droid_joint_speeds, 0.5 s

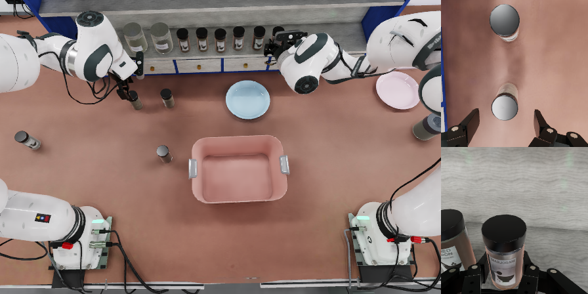R joints 8 30 22 -112 -133 147 137, 679 -197 165, 88 11 -46, 12 -99 0, 43. L joints -8 6 -10 -135 4 141 65, 486 369 136, 0 1 -100, -100 -5 0, 72. Camera -88 27 1045, 35 0 -94, -1 -100 -1

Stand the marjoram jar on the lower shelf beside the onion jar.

[0.00, 0.01, 0.00, 0.00, -0.01, 0.01, 0.00, 0.96, 0.02, 0.05, 0.01, -0.02, 0.00, 0.07, 0.07, 0.20]
